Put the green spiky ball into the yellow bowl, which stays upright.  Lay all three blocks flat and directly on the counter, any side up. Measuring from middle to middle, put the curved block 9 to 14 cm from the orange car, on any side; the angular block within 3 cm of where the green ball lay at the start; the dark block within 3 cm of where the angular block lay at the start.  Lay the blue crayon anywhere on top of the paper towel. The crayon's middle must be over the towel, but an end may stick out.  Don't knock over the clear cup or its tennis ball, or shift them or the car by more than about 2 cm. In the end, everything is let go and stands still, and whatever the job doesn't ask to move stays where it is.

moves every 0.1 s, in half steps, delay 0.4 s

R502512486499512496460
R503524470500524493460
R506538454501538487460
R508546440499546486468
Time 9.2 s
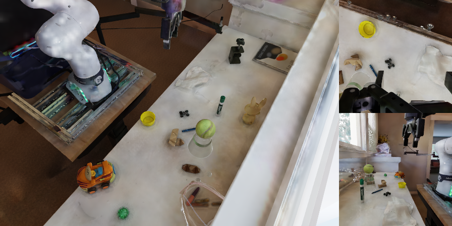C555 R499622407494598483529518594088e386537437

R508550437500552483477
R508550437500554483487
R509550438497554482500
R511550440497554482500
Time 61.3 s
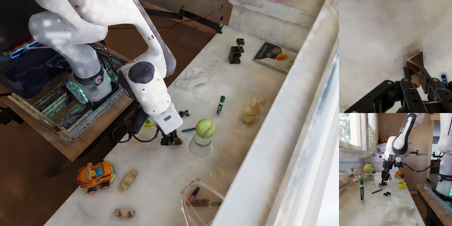C555 R504684347526596495522499598020e429536393

R514498495
R514498495
R512500496496502498523
R509502498499502498523
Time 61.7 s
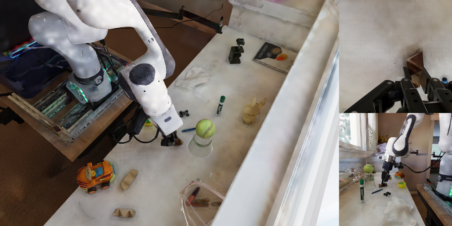C555 R504685347526596495522499598020e430536391

R504502499500500500523
R500500500500500500516
R499500498500500500507
hold
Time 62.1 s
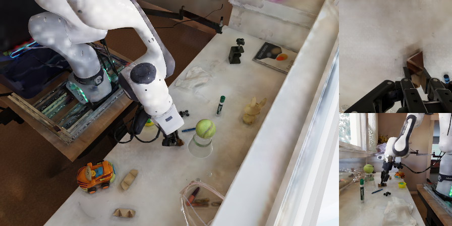C555 R506685346527596494523500597028e430537391

hold
hold
R496486501
R491472502
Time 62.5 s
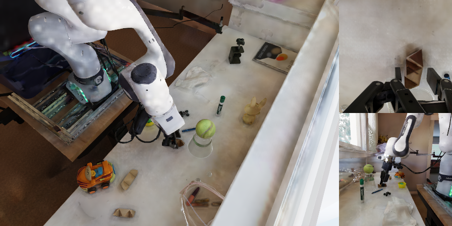C555 R506685346527596494523500597044e430537391

R485440506500496500500
R474412512498490501500
R479406525498476504500
R487410537495462506500
R502434546493454508500
R511456549494450505500
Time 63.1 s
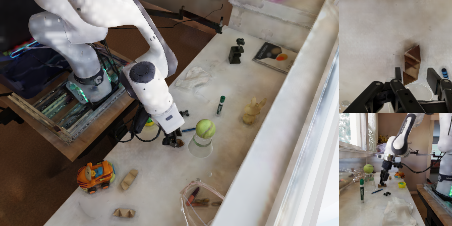C555 R507680347530595496523497597044e429535397

R518480549497452502478
R520494545500458500478
R518500539503464500480
R513502528503474500490
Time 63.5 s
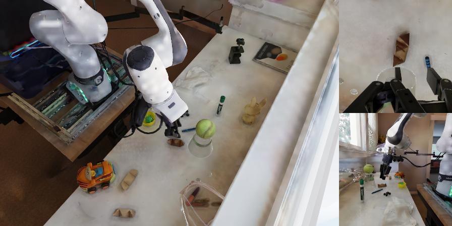C555 R507670351528596499504500600044e429532412

R514506522503480500500
R511512519503484500500
R511516519503486500500
R512518516504488499500
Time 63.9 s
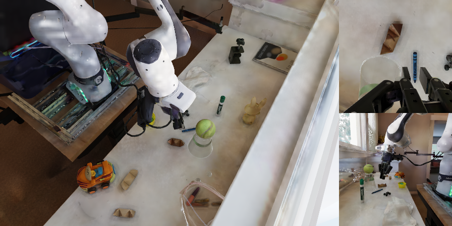C555 R510669356527596502486502599021e429532415

R514518512502490499500
R514518509502490499500
R510514507502492499500
R509508506
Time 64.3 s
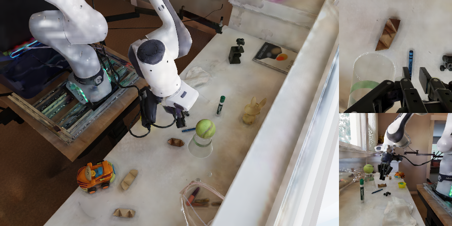C555 R511670358526596505481501598021e429532413

R507504502
R503502500
R503500500
hold
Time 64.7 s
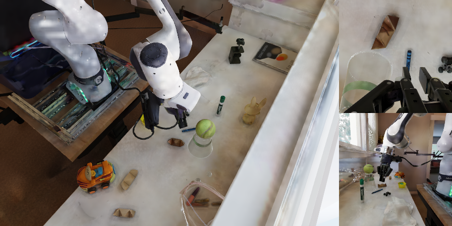C555 R512672360526596506478500598021e430532410

hold
hold
hold
hold
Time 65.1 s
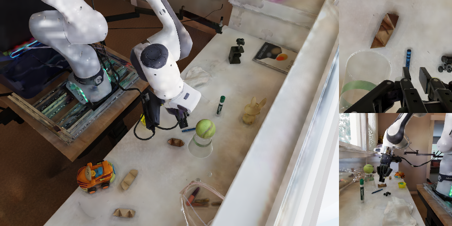C555 R513673360527596506477500597021e430532409

R504520499
R511540502
R515558504
R517568510
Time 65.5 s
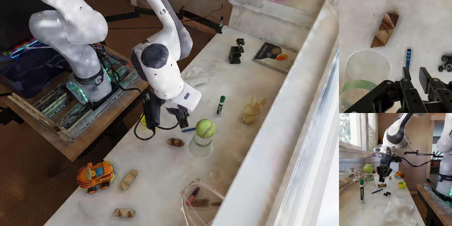C555 R513672360527596506477500597021e430533407

R514566512506504498500
R511558514506506498500
R511544514504506499500
R508532511
